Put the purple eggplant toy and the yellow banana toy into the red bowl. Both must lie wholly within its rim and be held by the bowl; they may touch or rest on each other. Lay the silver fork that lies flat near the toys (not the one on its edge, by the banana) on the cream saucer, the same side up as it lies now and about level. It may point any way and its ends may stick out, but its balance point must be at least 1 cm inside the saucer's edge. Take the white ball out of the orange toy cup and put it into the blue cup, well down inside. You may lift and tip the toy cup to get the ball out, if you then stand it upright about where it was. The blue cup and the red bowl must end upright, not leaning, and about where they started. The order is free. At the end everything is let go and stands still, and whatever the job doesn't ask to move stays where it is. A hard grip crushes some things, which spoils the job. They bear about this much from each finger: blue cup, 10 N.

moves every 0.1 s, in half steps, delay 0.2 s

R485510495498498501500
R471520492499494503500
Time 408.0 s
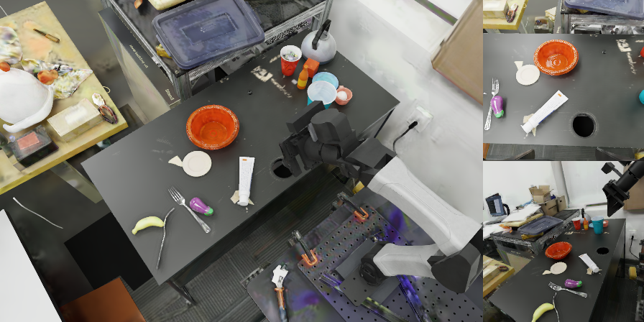C563 R539705360452568555577502564073

R452538486497490503500
R432558479493486505500
R433574477490488502500
R431586477485488499500
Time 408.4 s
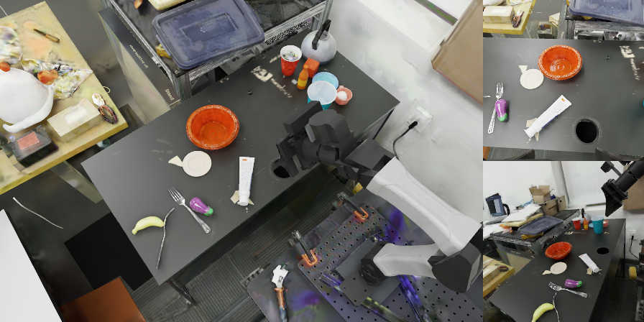C563 R534704359447564555573503568073

R429588476485488499500
R423586474485488501500
R422588470486486503500
R422588470486486503500
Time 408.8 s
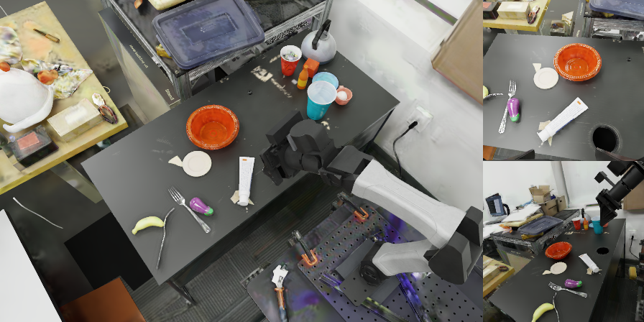C563 R523713357443565549568506573073

R422588470486486503500
R421588468486484503500
R420588465484484504500
R424588463484484504500
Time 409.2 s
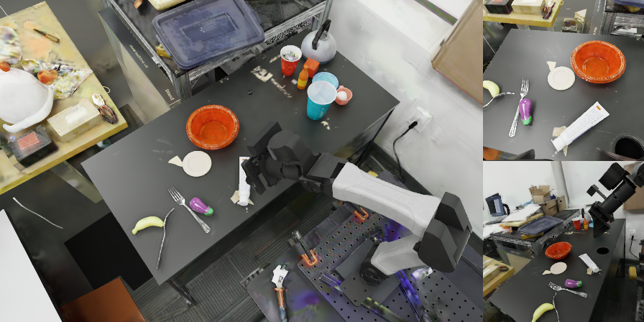C563 R511721354438565544563509577073

R423590461484482502500
R424590459484482502500
R427586460484482502500
R432576462486484503500
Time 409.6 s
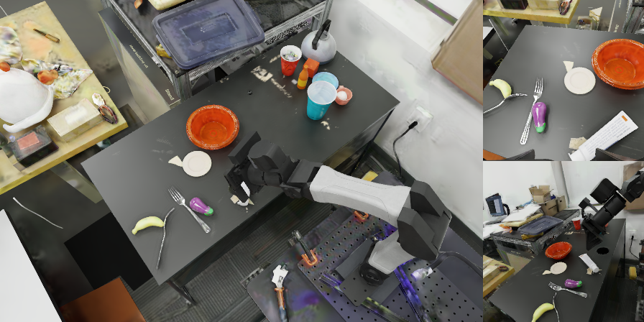C563 R500731351433565536557513581073

R438562466486486503500
R444548472489488504500
R448538475491488504500
R455532477491490504500
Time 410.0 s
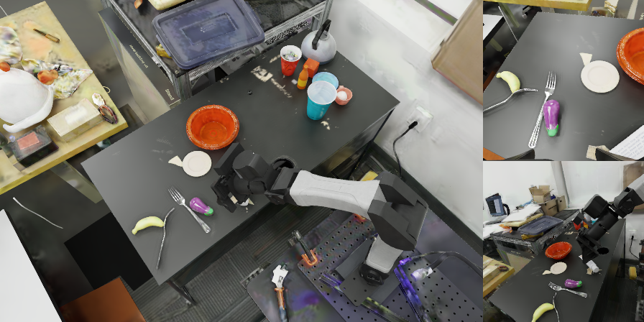C563 R492740347431567529552516584073

R468530478493492503500
R474532478492492501500
R479536478491494499500
R479540478489494498500
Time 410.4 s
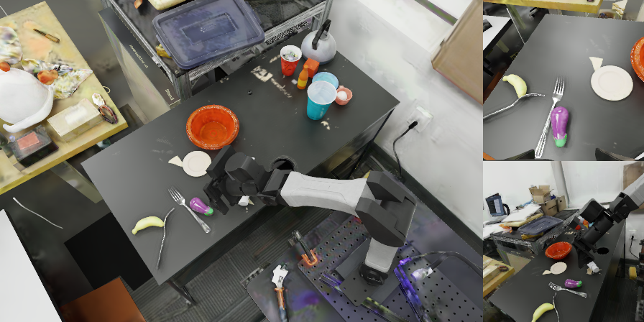C563 R487740347429564528549517586073

R478542476489492498500
R478540476489492498500
R478536476490492497500
R482532477490494497500
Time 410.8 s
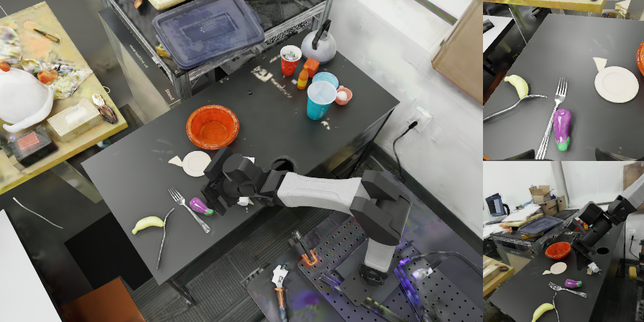C563 R485742347428564526548518586073

R485530478490494497500
R490528480490496497500
R492530479492496497500
R492530479492496497500
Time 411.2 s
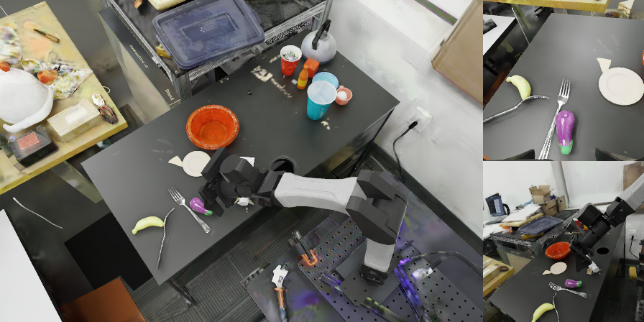C563 R483743346427564525547519586073

R495532481492496497500
R497528482492496497500
R499518487495498498500
R500508494
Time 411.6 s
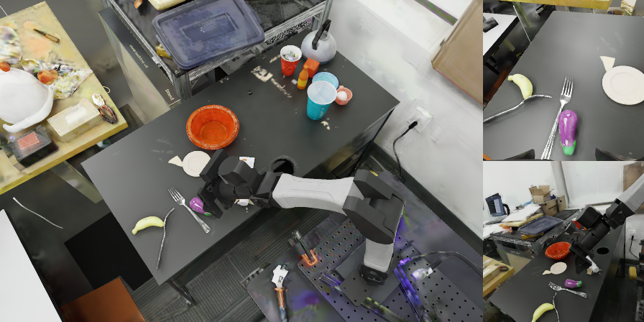C563 R482745345428565523546520587073

R501504497
R502504499
R504504499
R504506500
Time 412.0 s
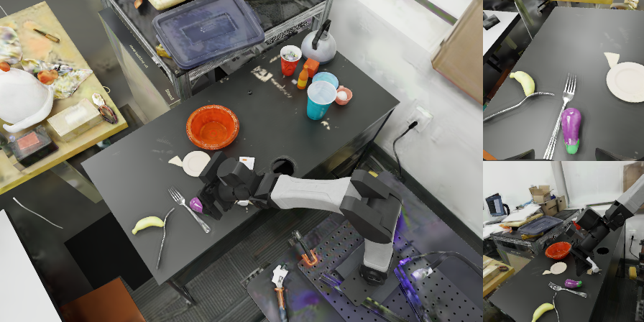C563 R482746344427565522545522587073

R504506500
R504504499
R504506500
R504506499
R504506499
R504506499
R504506499
R504504499
R504504500
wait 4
R490506506500502500495
R478512511501504502495
R459522520502508506492
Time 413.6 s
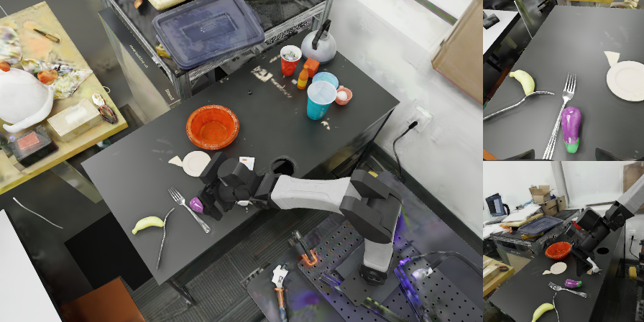C563 R482747344428566521545522586070

R441518529504510509500
R437498531507510512500
R436482533508510516500
R440474534511510517500
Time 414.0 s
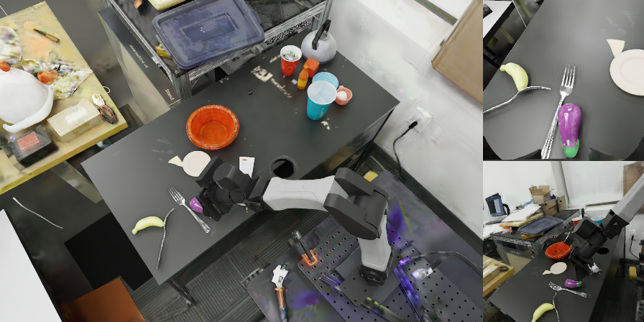C563 R479757344430569520547523585062

R445478534510510515500
R452484531509510512500
R459486527506508510500
R462484523506508510500
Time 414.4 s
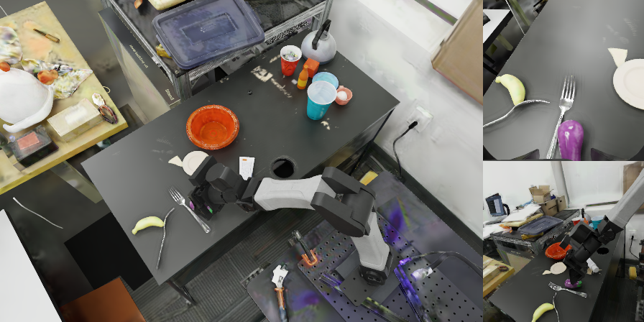C563 R474758347428565524548523584062

R466482522506506510500
R466482522505506509500
R466482522505504509500
R467480521507504508500
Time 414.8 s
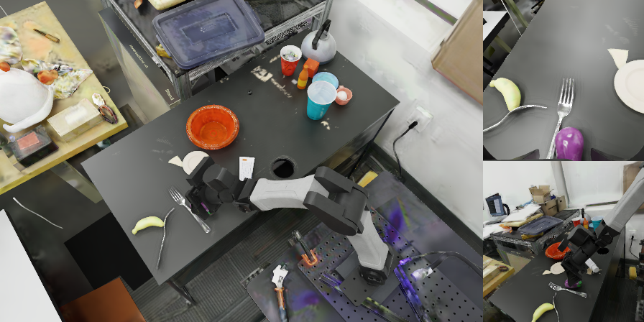C563 R472761348428565524549523584062

R473478519507504508500
R479476517507504506500
R479474517505504509500
R479472517505504509500
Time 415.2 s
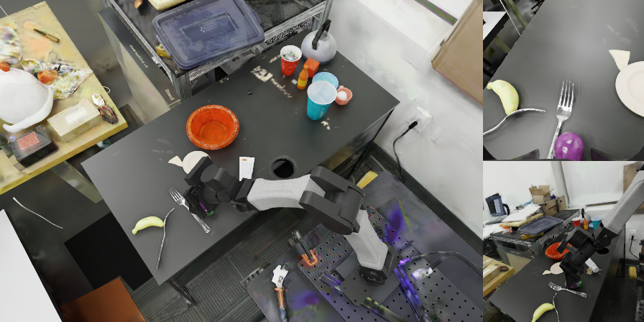C563 R470761349428565525549523584062

R479472517505504507500
R482476514505504507500
R488484509503504503500
hold
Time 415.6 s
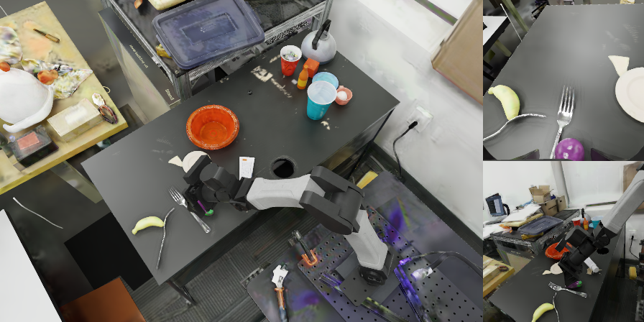C563 R468759350426563526549523584062

R502504499
R503504497
R503504497
R503504497
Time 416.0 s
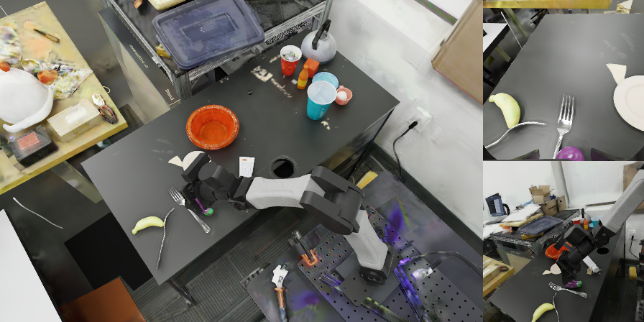C563 R467758351426561528550522583062

R503504497
R503504497
R504504499
R504504499
R504504499
R504504499
R504504499
R504504499
R504504499
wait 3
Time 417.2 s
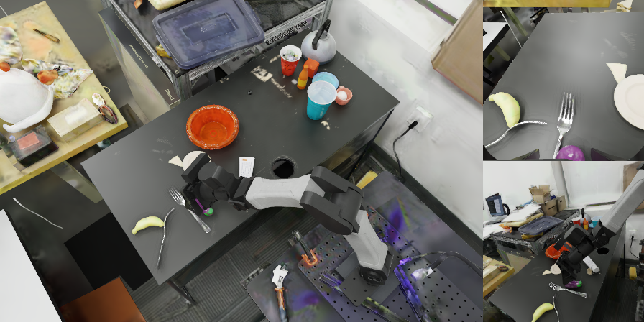C563 R467758351426562528551522583062

R502510499
R504520499499500496500
R506532498498500494500
R507538497497500493500
R507536497498500494500
R506530498498500494500
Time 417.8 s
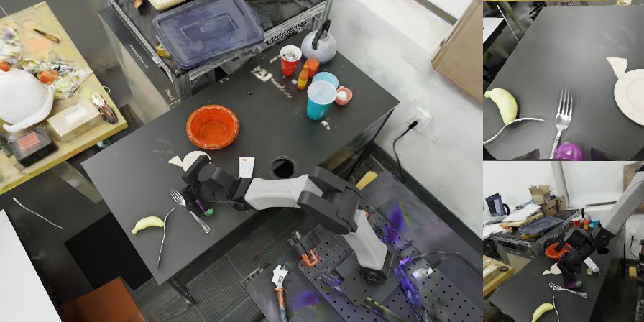C563 R468762350428564527551522583062

R504518499
R502512499
R502506499
R500504500
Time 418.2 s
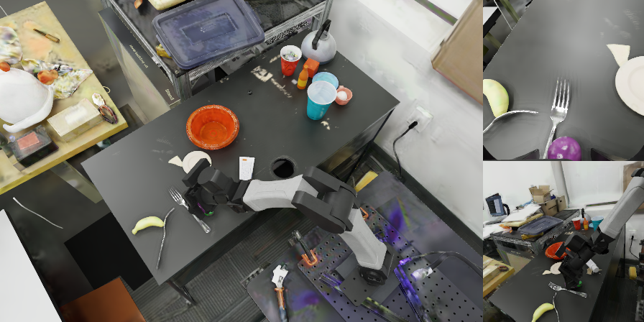C563 R469766350430567526552522583062

hold
R500504500500500500495
R500504500500500500495
R500504500500500500490
R500502500500500500490
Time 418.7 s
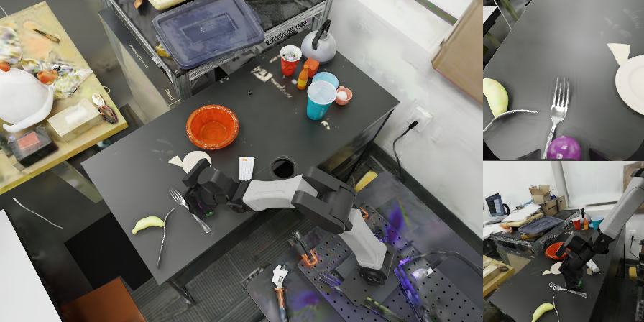C563 R469767350430567526552522583053

R501502502500500500495
R501500502500500500490
R501500504500500500490
R504500505500500500490
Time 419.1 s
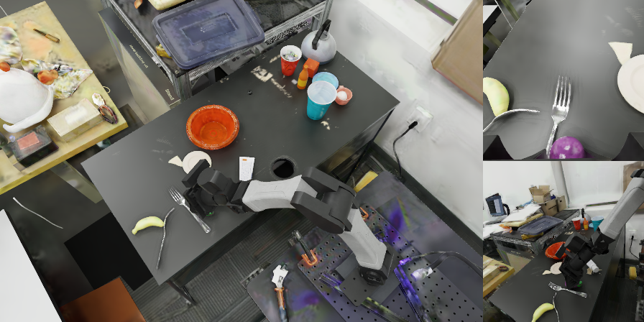C563 R469767349430567526551522583038

R504500505500500500490
R503500501500500500495
R503500501500500500490
R503502501500500500495
